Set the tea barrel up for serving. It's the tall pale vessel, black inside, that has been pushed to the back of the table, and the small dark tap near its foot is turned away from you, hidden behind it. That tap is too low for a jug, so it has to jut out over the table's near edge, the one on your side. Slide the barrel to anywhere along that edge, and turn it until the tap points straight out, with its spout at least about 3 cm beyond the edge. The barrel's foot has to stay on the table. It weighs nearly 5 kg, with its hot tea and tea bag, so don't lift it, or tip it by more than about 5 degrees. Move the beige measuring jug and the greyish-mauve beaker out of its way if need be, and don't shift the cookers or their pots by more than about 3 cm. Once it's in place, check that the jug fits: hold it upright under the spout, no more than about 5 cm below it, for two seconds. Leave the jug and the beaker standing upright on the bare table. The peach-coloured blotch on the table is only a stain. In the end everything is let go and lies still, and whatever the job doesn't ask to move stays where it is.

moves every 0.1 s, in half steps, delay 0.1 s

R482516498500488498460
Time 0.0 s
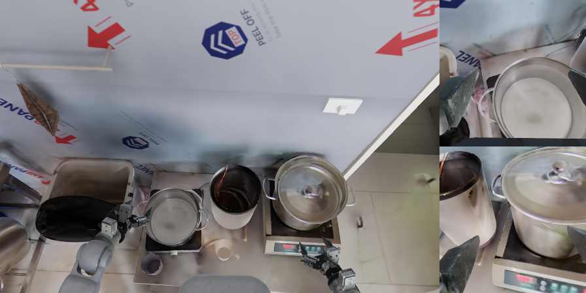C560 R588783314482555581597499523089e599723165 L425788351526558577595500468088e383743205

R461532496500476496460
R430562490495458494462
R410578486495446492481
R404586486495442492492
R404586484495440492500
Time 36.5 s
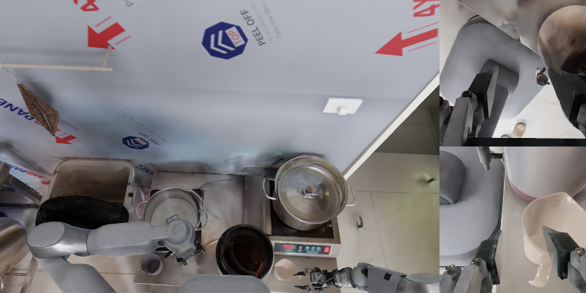C560 R584851284428569503496491600043e639712259 L478793296507600493587498548052e383717295

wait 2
R491522507 L500500500500500500500
R481546512
R469556507
R464552502500500500500
R470538497e490536503
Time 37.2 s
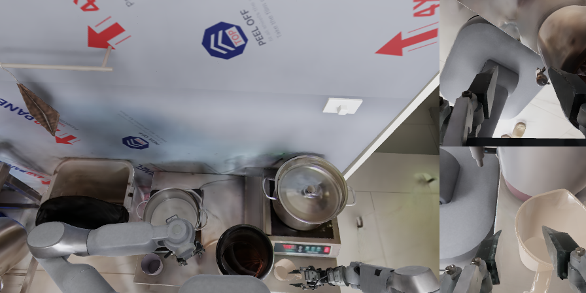C560 R578859287428569504496490599043e636718263 L478793296507600493587498548052e383717295

R477528494e495526494
R492514497500502500460
R498506496500500500460
R502502498500500498468
R502502498500500498487
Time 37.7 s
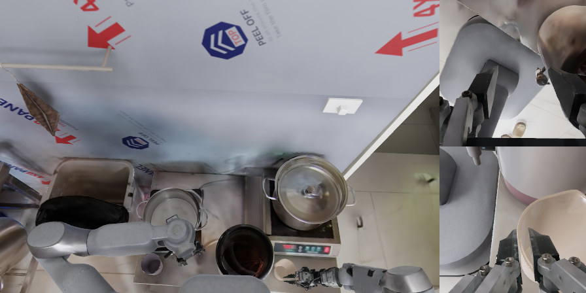C560 R575863287427569504496490599006e635722264 L478793296507600493587498548052e383717295

R502502498500500500495
R504502498500500500495
R502502498500500500495
R502486500
R502472500
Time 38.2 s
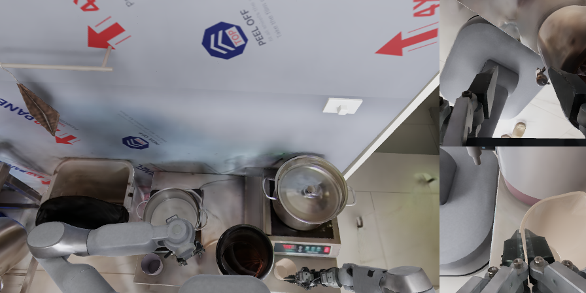C560 R576861286428569504496490599006e636720262 L478793296507600493587498548052e383717295

R502460500
R500458500
R498472500
R498488500e506494483
Re503502488
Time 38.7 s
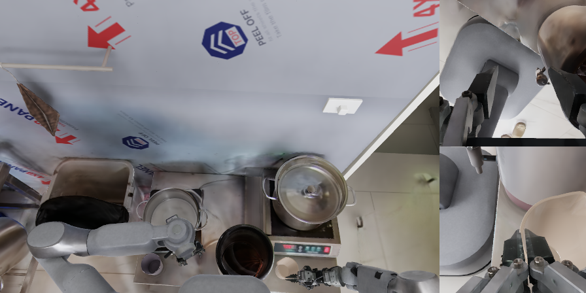C560 R576856287428569504496490599006e638716259 L478793296507600493587498548052e383717295

hold
hold
R499498474498498500495
R496498446498496500495
R492500404498494500495
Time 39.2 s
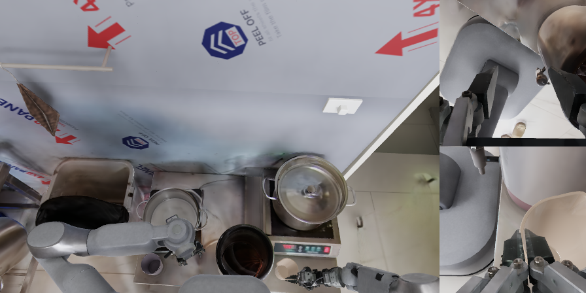C560 R575855284428569503495489599006e639716256 L478793296507600493587498548052e383717295

R490502372498492500495
R486508353496490500495e509496453
R480514353494490501495e506506459
R459546400496492500495
R441576436498492500495
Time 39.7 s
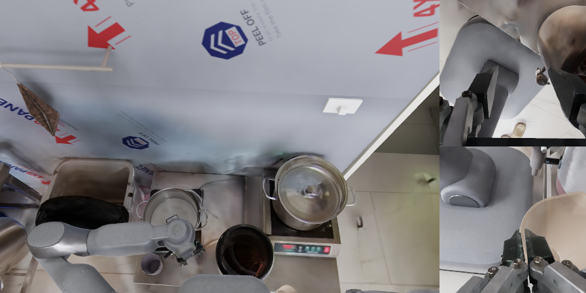C560 R569862253428570496486490598006e637722252 L478793296507600493587498548052e383717295

R425598472500492502495
R426606486498494502495
R427608498498494500495
R426606502500494500495e437608513
R414584507e442592502
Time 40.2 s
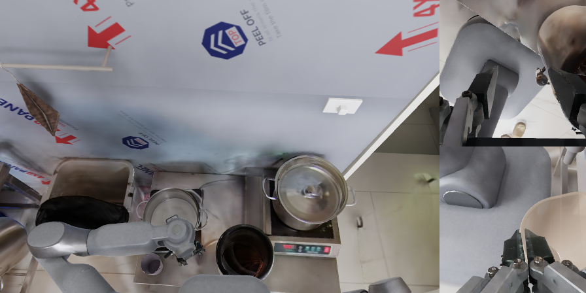C560 R551886252428569492480490598006e626743259 L478793296507600493587498548052e383717295

R408568508500498500495
R400538509
R399518513
R407502510
R412498508e479526494
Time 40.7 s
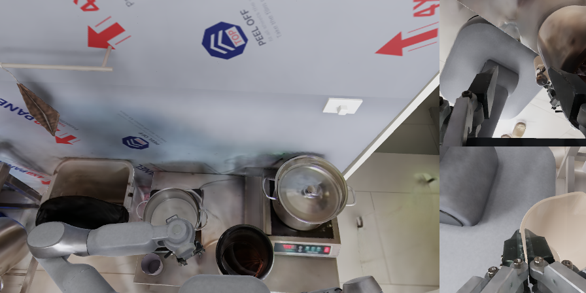C560 R532894254429570492480490597006e617755261 L478793296507600493587498548052e383717295

R438498505e485520490
R458498501
R482500498
R490500499
R494500499
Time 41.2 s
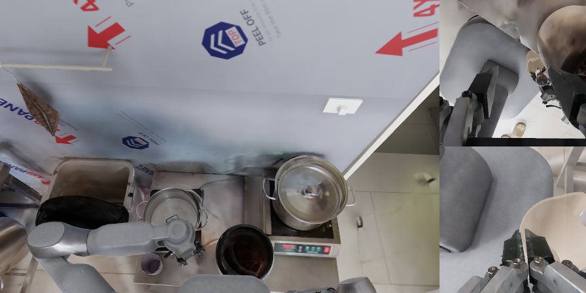C560 R523894255428569492479490597006e614758261 L478793296507600493587498548052e383717295

hold
hold
hold
hold
hold
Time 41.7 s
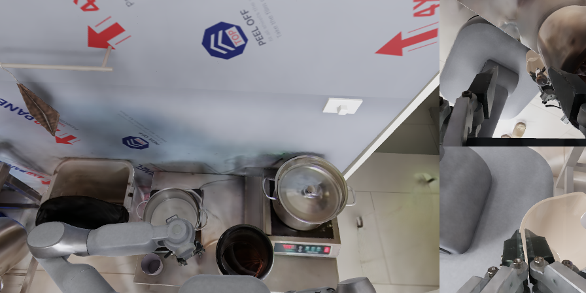C560 R523894255428569492479490597006e614758261 L478793296507600493587498548052e383717295

hold
hold
hold
hold
hold
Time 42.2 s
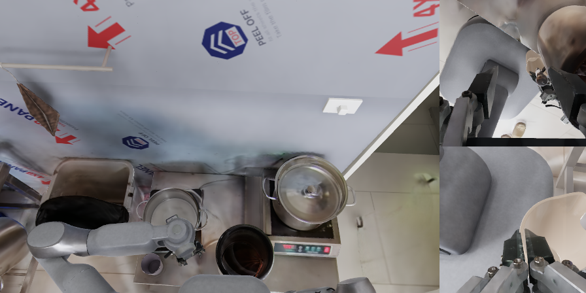C560 R523894255428569492479490597006e614758261 L478793296507600493587498548052e383717295

hold
hold
hold
hold
hold
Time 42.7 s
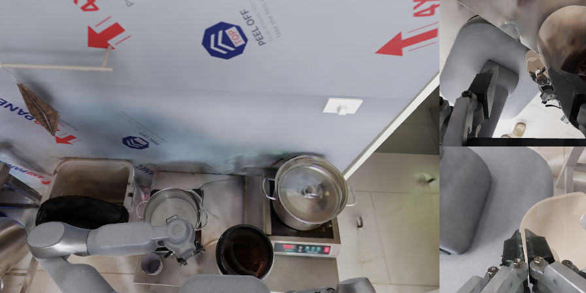C560 R523894255428569492479490597006e614758261 L478793296507600493587498548052e383717295

hold
hold
hold
hold
hold
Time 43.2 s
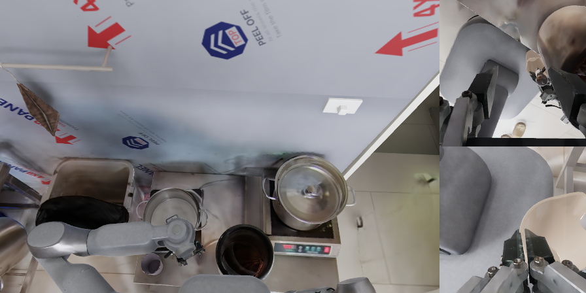C560 R523894255428569492479490597006e614758261 L478793296507600493587498548052e383717295

hold
hold
R528500497
R553500492
R599498489
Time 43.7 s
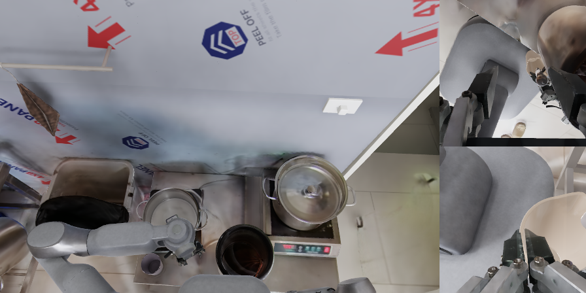C560 R526893255428568492479490597006e617756260 L478793296507600493587498548052e383717295

R625496484
R635472481
R626446476e566426463
R603414483e574406458
R582396497
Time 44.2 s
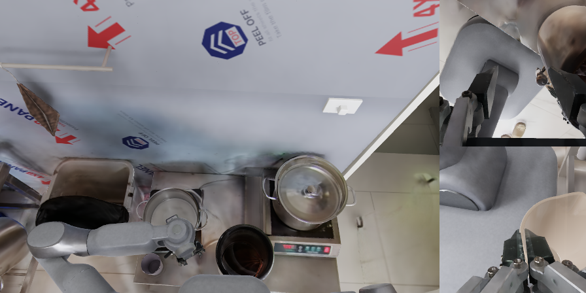C560 R555884250429569490479491597006e628742254 L478793296507600493587498548052e383717295

R569386507
R569386507
R566394533
R561404560
R536440609
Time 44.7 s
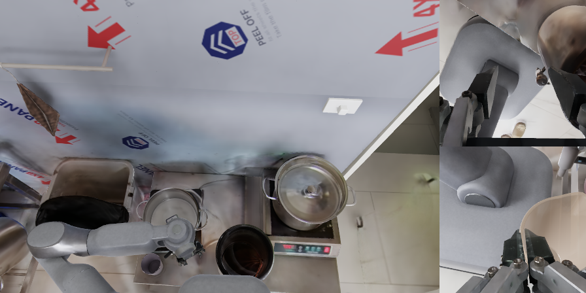C560 R572857255428569490479493597006e639721247 L478793296507600493587498548052e383717295

R519472635
R505496640e490530519
R504506632e486542524
R502528590
R501544548
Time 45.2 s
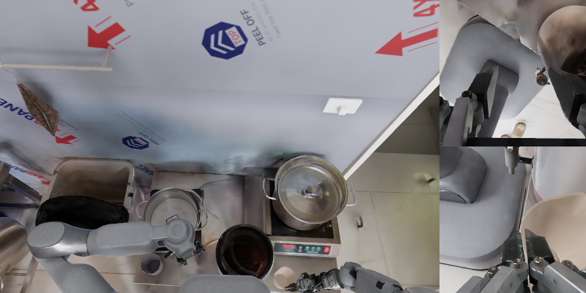C560 R574857280428569491479491597006e639721249 L478793296507600493587498548052e383717295

R500538516
R501524508
R500512504
R500504502
hold
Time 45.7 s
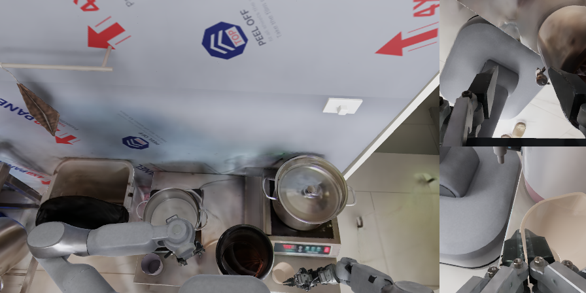C560 R574863282428569491479491597006e636727253 L478793296507600493587498548052e383717295

hold
R500500502500500500527
R500500502500500500527
R500500502500500500522
R500500500500500500508
hold
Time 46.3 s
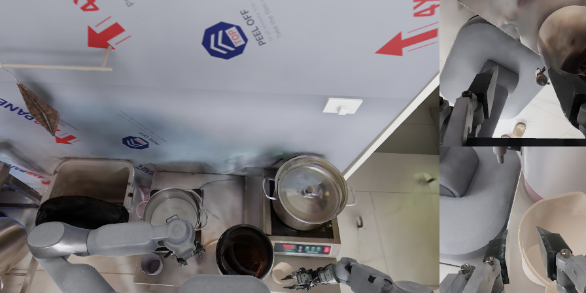C560 R574863282428569491479490597031e637726252 L478793296507600493587498548052e383717295

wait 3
R516478502
R532458502
R553432506500500500519
R559416508500500500519
R556402512502500498514
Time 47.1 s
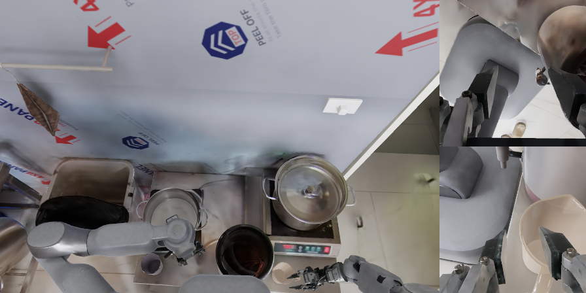C560 R582852282428569490479492597045e639719249 L478793296507600493587498548052e383717295

R546394517504500500505
R530418515
R519444512
R507472505
R504488504
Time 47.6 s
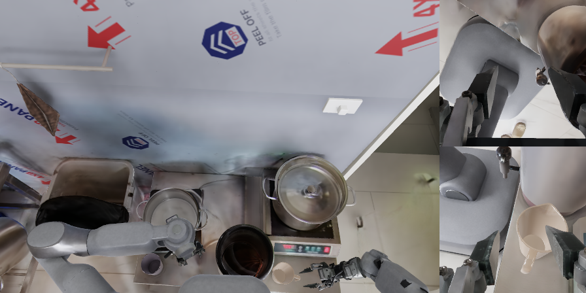C560 R589835284429570491479491597050e642708240 L478793296507600493587498548052e383717295

R500496502
hold
R502498502
R502498504
hold
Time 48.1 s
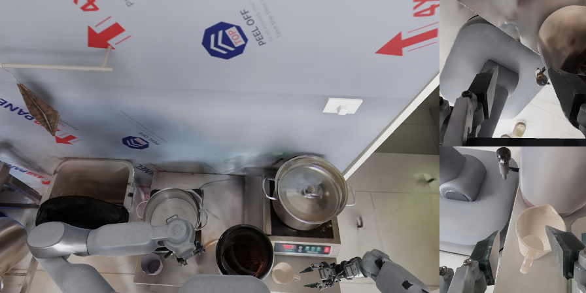C560 R589835284429569491479491597050e642708239 L478793296507600493587498548052e383717295

hold
hold
hold
hold
hold
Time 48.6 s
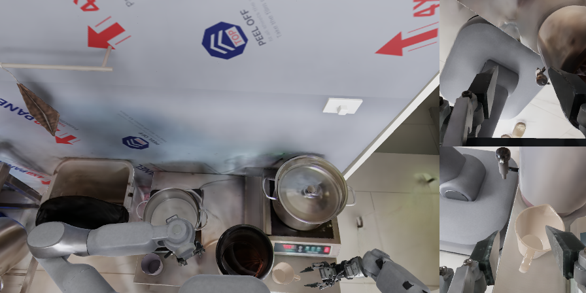C560 R589834284428569491479491597050e642708238 L478793296507600493587498548052e383717295

Re501494506
Re501494506
Re501492508
Re501492508
Re501492508
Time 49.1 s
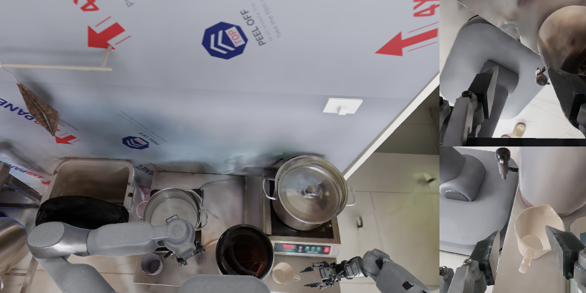C560 R589834284428569491479491597050e642708238 L478793296507600493587498548052e383717295

Re501492508
Re501492508
Re501492508
Re501492508
Re501492508
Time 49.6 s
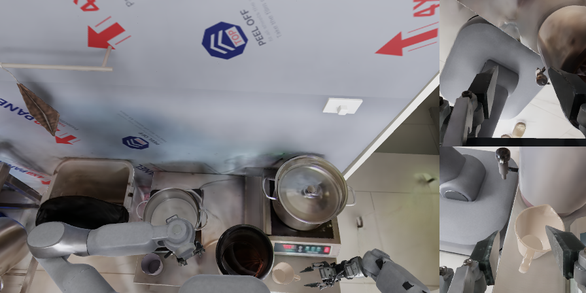C560 R589834284428569491479491597050e642708238 L478793296507600493587498548052e383717295

Re501492508
Re501492508
Re501492508
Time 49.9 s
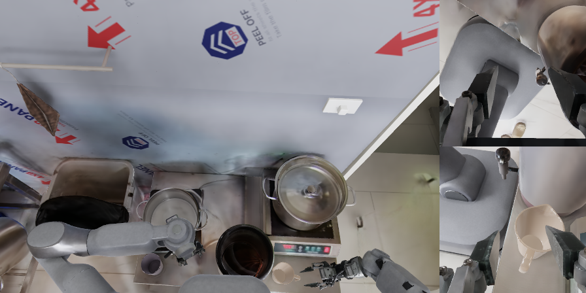C560 R589834284428569491479491597050e642708238 L478793296507600493587498548052e383717295

done
